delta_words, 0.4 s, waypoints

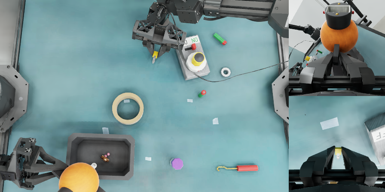R 51 751 301, -5 98 -22, 96 -1 -26, 13. L -200 659 -50, 98 15 -13, -20 74 -64, 10. Camera 781, 2 98 20, 100 -2 0

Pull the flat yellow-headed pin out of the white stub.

R left 2 up 2 tipaway 0 close 13 L right 8 down 8 away 22 tipnear 18 ccw 3 tipleft 4 close 10
